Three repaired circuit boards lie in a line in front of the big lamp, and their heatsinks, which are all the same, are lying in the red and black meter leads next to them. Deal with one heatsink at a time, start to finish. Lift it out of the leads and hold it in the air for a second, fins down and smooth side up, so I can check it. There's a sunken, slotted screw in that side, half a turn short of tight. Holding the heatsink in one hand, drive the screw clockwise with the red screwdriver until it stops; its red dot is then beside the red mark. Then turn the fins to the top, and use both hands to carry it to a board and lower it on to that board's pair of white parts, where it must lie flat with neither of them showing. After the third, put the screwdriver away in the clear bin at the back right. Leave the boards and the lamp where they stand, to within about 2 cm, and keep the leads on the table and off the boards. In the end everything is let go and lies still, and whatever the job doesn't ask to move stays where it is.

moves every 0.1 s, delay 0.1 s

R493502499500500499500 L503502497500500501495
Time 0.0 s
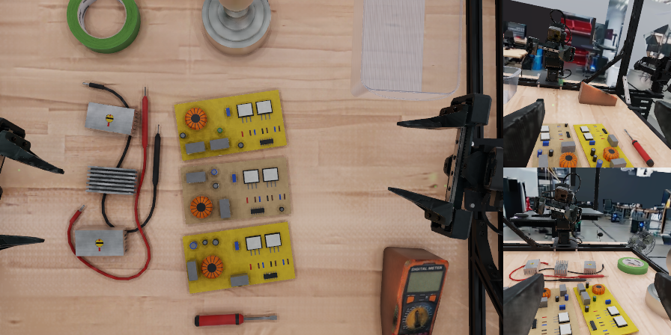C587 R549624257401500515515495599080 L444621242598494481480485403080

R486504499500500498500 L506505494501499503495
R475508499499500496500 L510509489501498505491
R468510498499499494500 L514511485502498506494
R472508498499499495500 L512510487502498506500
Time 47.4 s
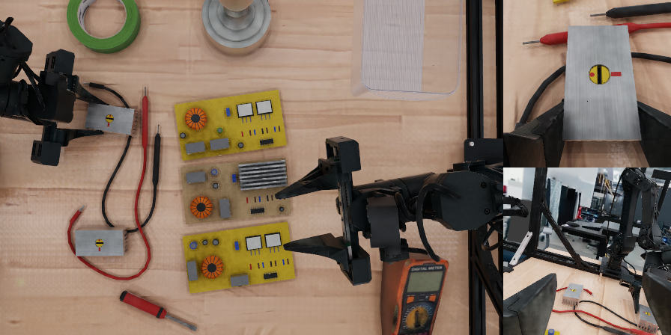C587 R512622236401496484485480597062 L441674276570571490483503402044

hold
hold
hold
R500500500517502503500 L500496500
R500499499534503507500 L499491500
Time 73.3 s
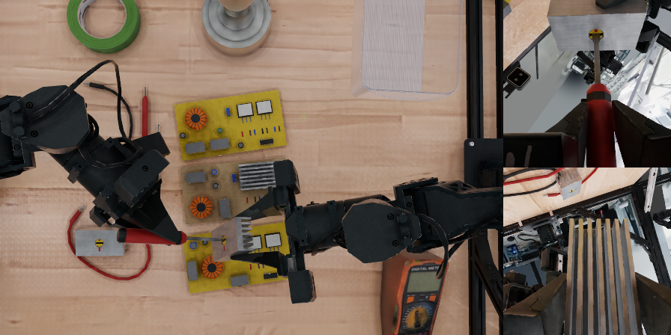C587 R497634229405524483508467406044 L480625230567519428547414520017

L499500501518509499490
L499499500518509498490
L500500500519509498490
L500500500519509498490
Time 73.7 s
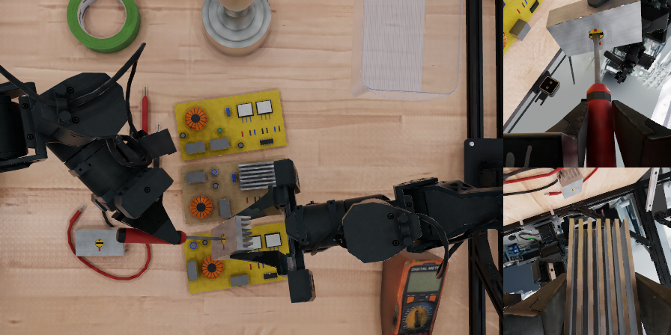C587 R497634229404524483508467406044 L479625230558536427545411492017

L499501500519509499490
L499500500518509499490
L500500501518509499490
L500500501519509498490
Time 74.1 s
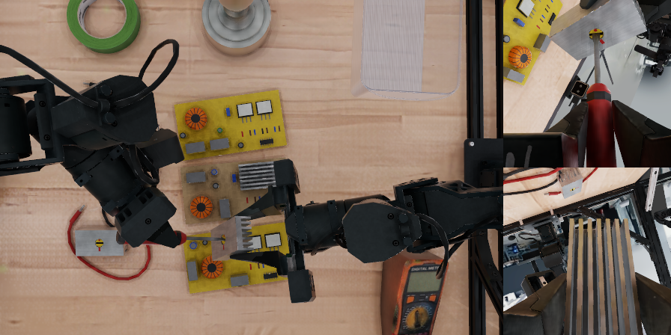C587 R497634229404524483508467406044 L479625230549553431541416464017

L500500500519509498490
L500501500519509499490
L500500501518509499490
L500499500518509498490
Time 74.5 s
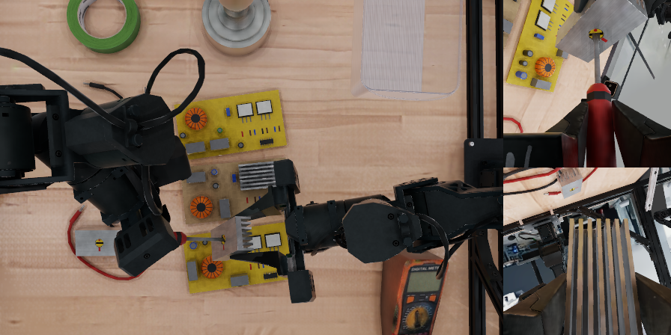C587 R497634229404524483508467406044 L479625230542569441533428439017

L500500501519509498490
L500500501519509498490
L500500501518509498490
L500500501518509499490
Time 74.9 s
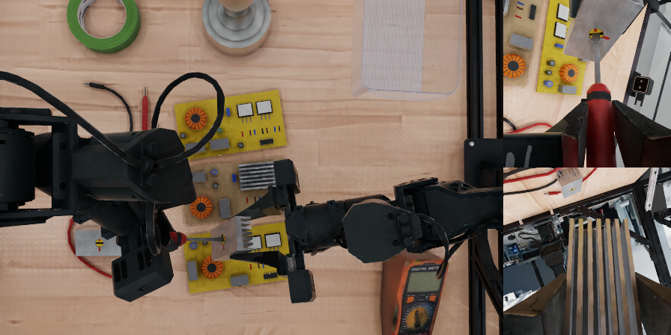C587 R497634229404524483508467406044 L479626230537581455521446419017

L500500501518509499490
L500500500519509498490
L500500500519509498490
L500499501518509498490
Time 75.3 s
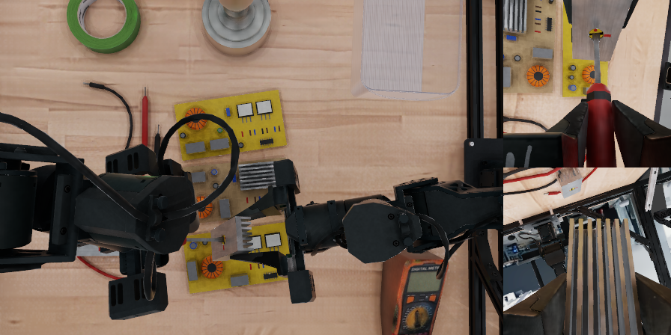C587 R497634229404524483508467406044 L479626230534590473509468406017

L500499500518509499490
L500499501518509499490
L500500501519509498490
L501499501519510498490
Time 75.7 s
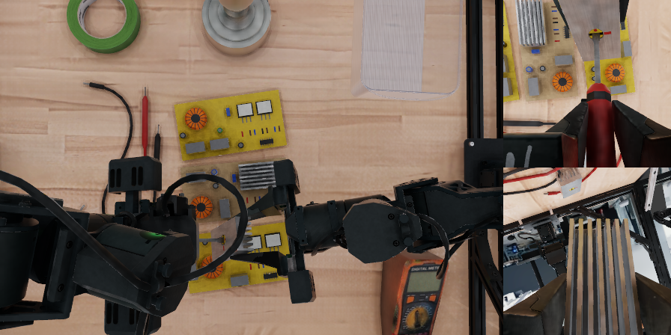C587 R497634229404524483508467406044 L479626230534594491496492400017

L501500501519509499490
L501499501518509498490
L500500501518509498490
L500499501519509498490
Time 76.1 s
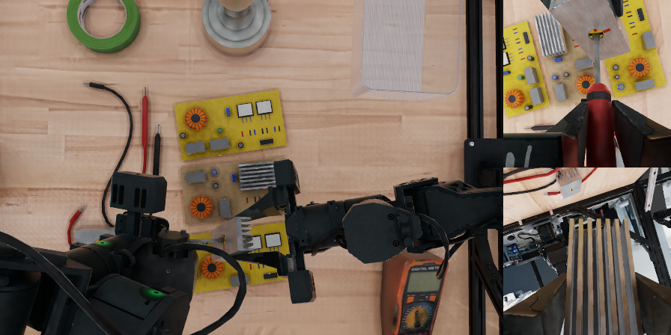C587 R497634229404524483508467406044 L479626230536593511482518403017

L500499501519509499490
L500500500518509499490
L500499500518509498490
L500499501519509498490
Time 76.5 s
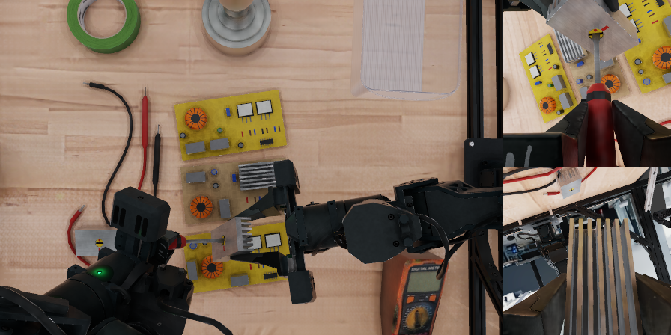C587 R497634229404524483508467406044 L479626230540587529471542414017

L500499501519509499490
L501500500518509499490
L500500500518509499490
L500500500519510498490
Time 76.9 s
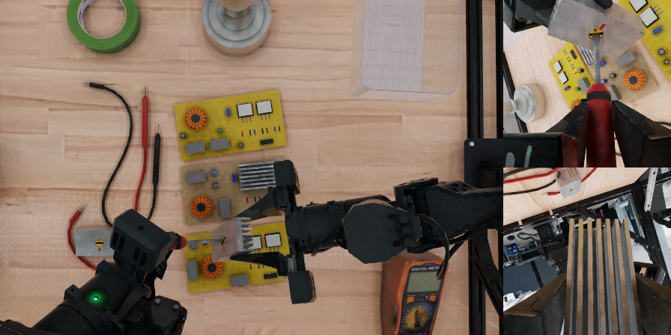C587 R497634229404524483509467406044 L479626230547577544462562432017

L500500501519509498490
L500499501519509499490
L500499500518509499490
L500500500518509498490
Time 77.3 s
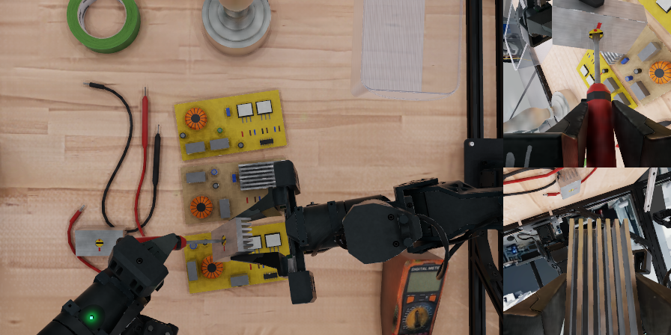C587 R497634229405524483509467406044 L479626230555562555455578456017

L500500500518509498490
L500499500519509499490
L500499501516508499490
L500499501513506499490
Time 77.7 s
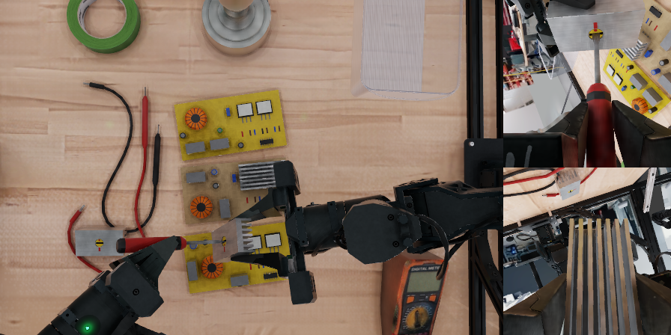C587 R497634229405524482509467406044 L479626231564547561453587483017

L500500500506503499490
hold
hold
hold
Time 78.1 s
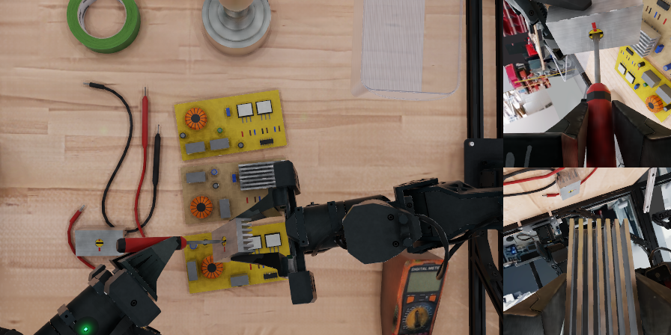C587 R497634229405524482509467406044 L479626231566543562453588489017

hold
L499500500498499501490
L499499500495497501490
L493496500490495501490
L487494501486494501490
L484496493483494500490
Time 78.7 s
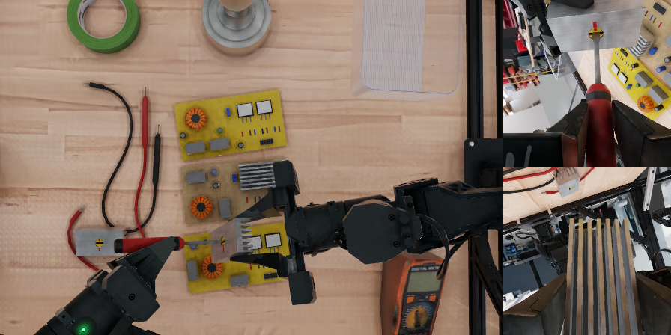C587 R497634229404524482509467406044 L477625231562551560453585475017

L484501486483495501490
L490508476483498500490
L495514470483500499490
L498513474487501499490
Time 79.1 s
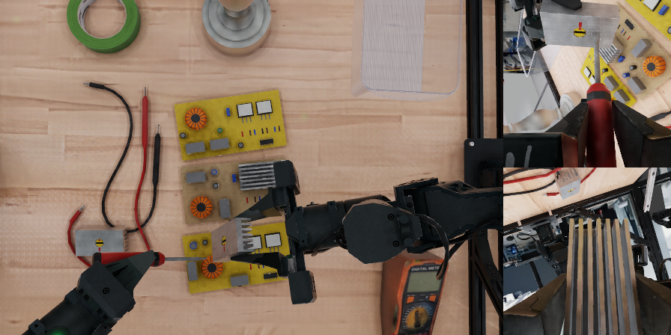C587 R497634229405524482509467406044 L473627222560563549455577455017

L499514473487500499490
L499515470486500499490
L499514472487501499490
L499515473486501499490
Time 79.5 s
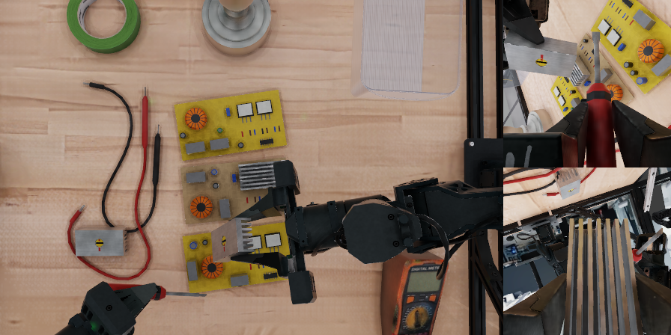C587 R497634229405524482509467406044 L472632211562570536456568441017

L499517470485501499490
L498515474487500499490
R500501500483503496490 L497519479485500499490
R500500500467506493490 L495526482482501499490
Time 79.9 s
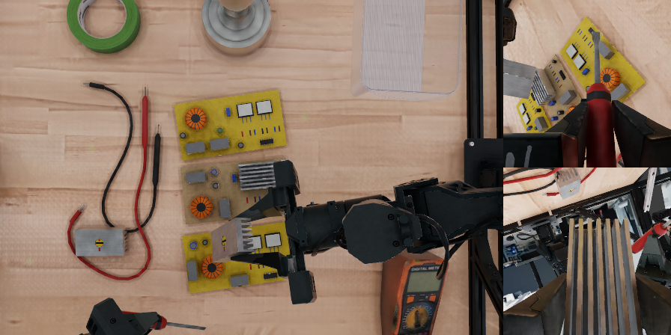C587 R497634229405524483507461408044 L471639201563574522457558430017

R500500500452510491490 L494532485479501498490
R500499500447511490490 L492534490479501498490
R500499499445512490490 L492534492480501498490
R500500500445512490490 L492534492480501499490
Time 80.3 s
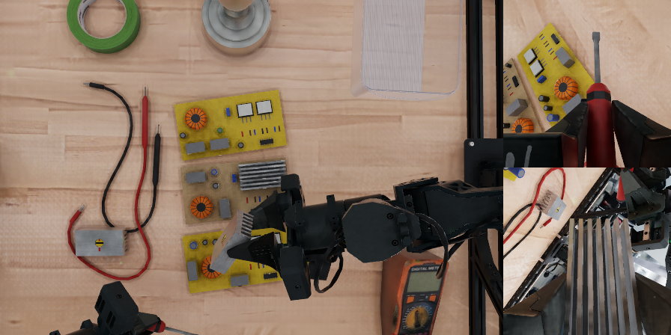C587 R497634229405525483484411457044 L468652196566576499457536417017

R500499501445512490490 L492533492479501499490
R499499500445512490490 L493533493479501498490
R500500500444511489490 L494532494481501498490
R500499500444512489490 L496533495482501499490
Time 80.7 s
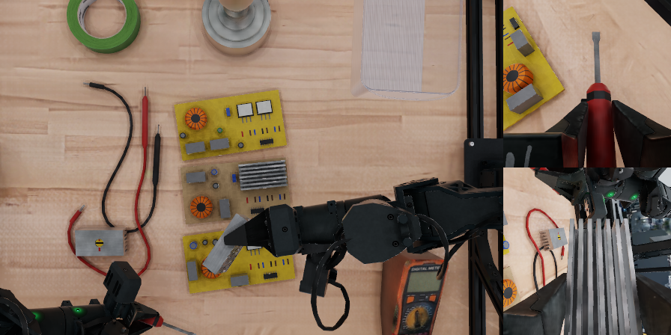C587 R497634229405525483470411534044 L465665193568570478457513411017

R500500500450511490490 L498528497486501499490
R500499500456510492490 L499523499490501499490
R499500502475506495490 L499514500495500500490
R499500502491502497490 L499508500
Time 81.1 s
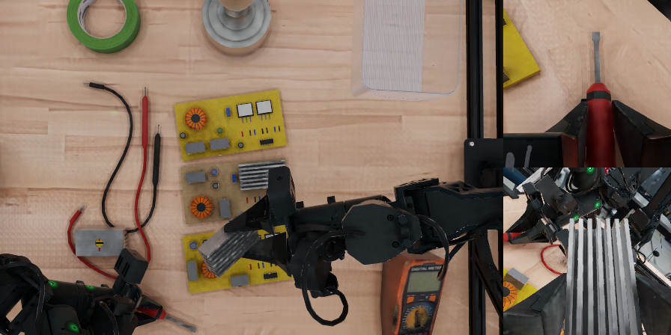C587 R497634229405526483472451582044 L465674192568565467456500410017

R498500505499501497490 L500503500500500501514
R497501508497502496490 L500502501500500501514
R496502510495504494490 L500501501500500501512
R496502512495505492490
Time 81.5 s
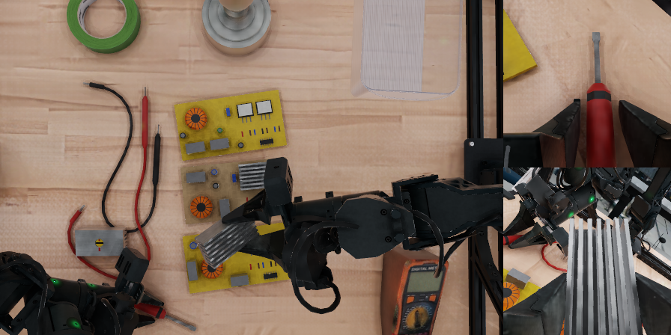C587 R496635232406531485471454584044 L465674192568565467456500410029

R495503513495505491490 L499496501
R495503513494504491490 L499489500
R495503514494504491490 L497478506500497500505
R495504513494504490490 L497470512500494500505
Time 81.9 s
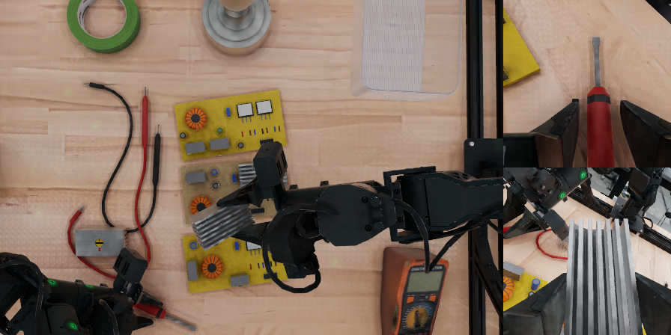C587 R494636238410542489472464589044 L464670193568565467457500410031

R497502508496503494490 L497479509500496500500
R498502507497503495490 L498481513500494501506
R497502508496503494490 L498476520500490501505
R496502509496503494490 L499476521500489501500
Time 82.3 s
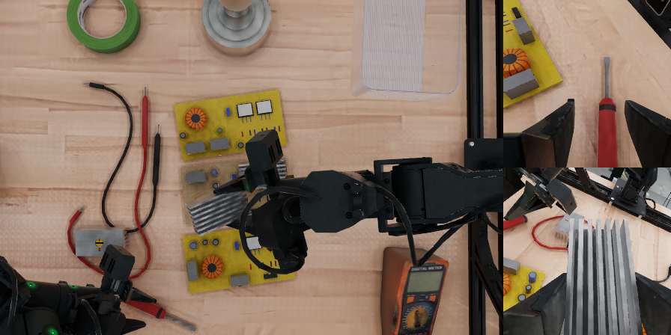C587 R493638241414550491474472592044 L463660199570566475466500406038

R497503509496503494490 L499476522500488501505
R497503509496503494490 L498475524500487501505
R497502508496503494490 L498476523500487501500
R496502509496504494490 L498475523500487501506
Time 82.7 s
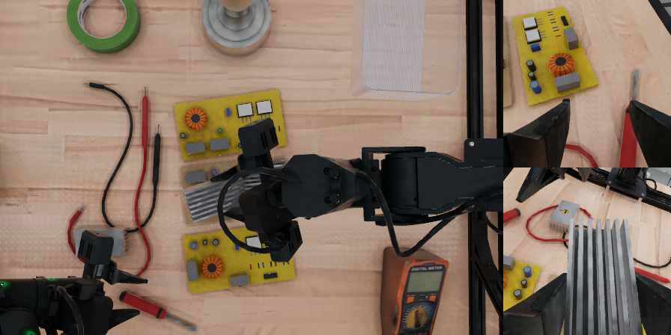C587 R492639245418556492477479595044 L463650207573567487483499401043

R496502510496503494490 L498474525500487501505
R497503510496503493490 L498475524500488501500
R497503510496503493490 L499476524500489501505
R497503509496504493490 L500477527500488501505
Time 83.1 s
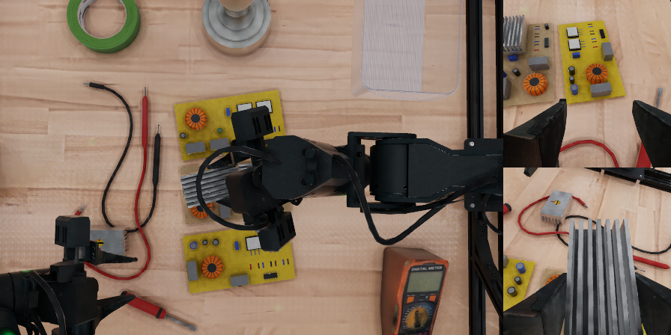C587 R491640249423563492479486597044 L463640217574567499499500400049

R497502508496503494490 L500481525500490501500
R497501508496503495490 L504487527500493500505
R497502510496503494490 L508492532500496500500
R497502508496503494490 L507495529501497501500
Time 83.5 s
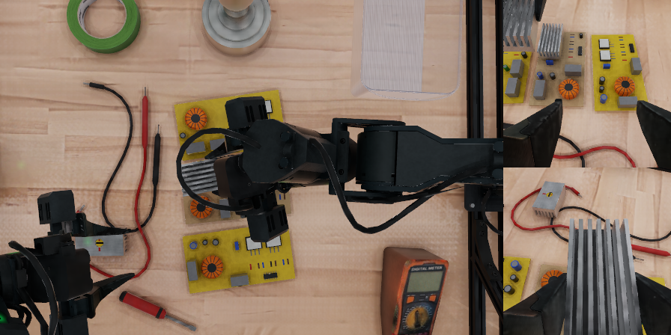C587 R490641253428569492483493598044 L465634229573567508511500401056

R497502506497502495490 L507497528
R498501506498502496490 L509499532
R498501506498502497490 L510500531
R499501504498501498490 L508500526500501500506
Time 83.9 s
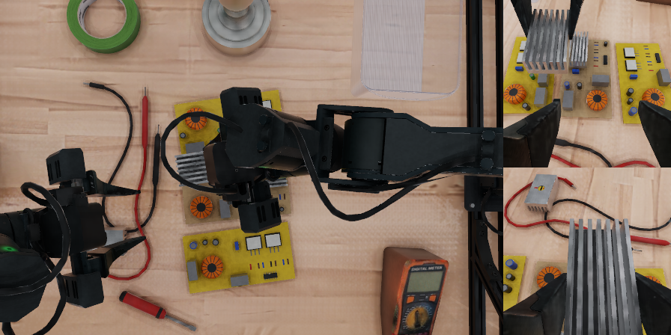C587 R489642255432573492486498599044 L468633241573568509512500401056

R499500502 L506500522500501500506
R499500501499501499490 L506500518
L504501514
R499500501 L503501512
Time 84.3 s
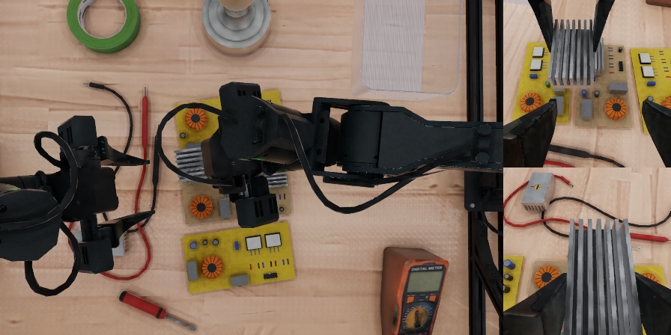C587 R489642256433574492488500599044 L471633248573568508512499401062

L503501509
L502501507
L502500505
L501500505
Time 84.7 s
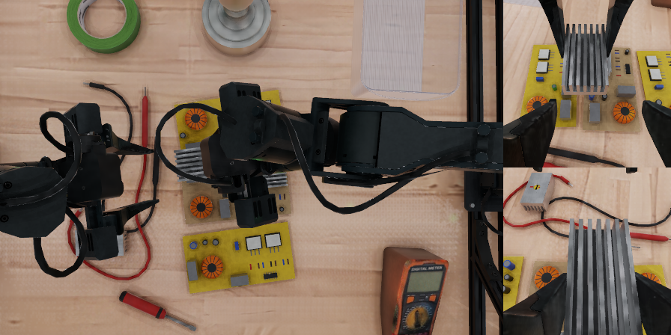C587 R489642256433574492488500599044 L472633251573568509512500401062

L501500505
L501500505
L502501505
L502500504
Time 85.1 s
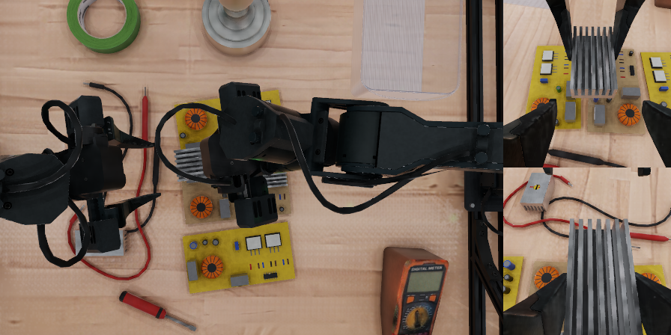C587 R489642256433574492488500599044 L472633253573568508512500401062

L500501502
hold
hold
hold
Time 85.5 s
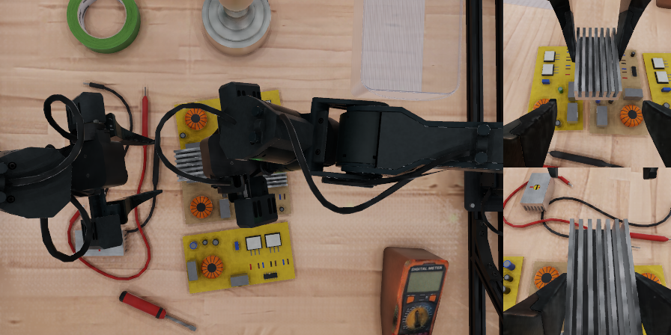C587 R489642256433574492488500599044 L472634254573568508512499401062

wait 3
L505505500500500499500
L510507501
L516514501501500498500
L521518502502500498500
L520515502
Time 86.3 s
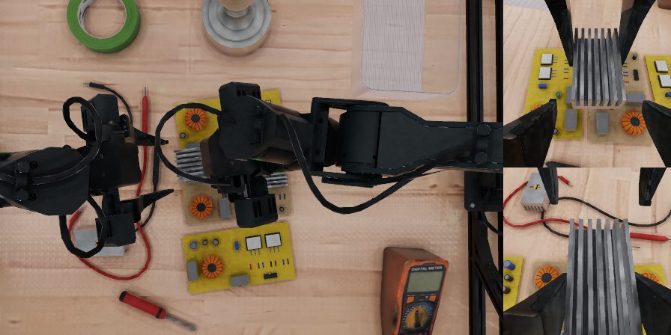C587 R489642256433574492488500599044 L478639254574566509512500401062

L517512503
L511506501
L507502501
L503500500500500499460
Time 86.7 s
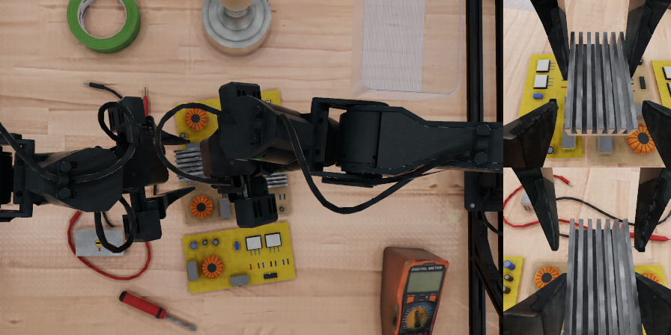C587 R489642256433574492488500599044 L483642254574566509512501401062

L501501500500500500460
L501500499500500500460
L500500500499500500460
L500500500500500500460
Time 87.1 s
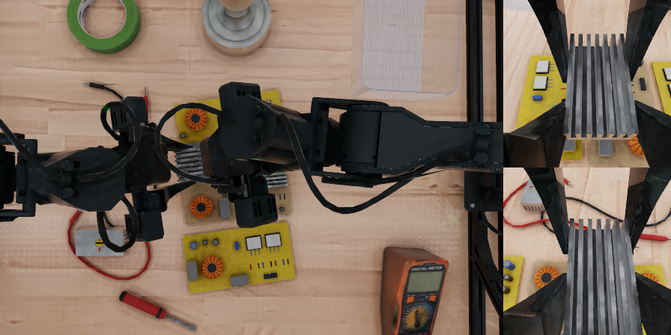C587 R489642256433574492488500599044 L483642254575566509512501401044

L501500500500500500460
R503503504 L503502504
R506506506 L506505507
R511513516 L512513515
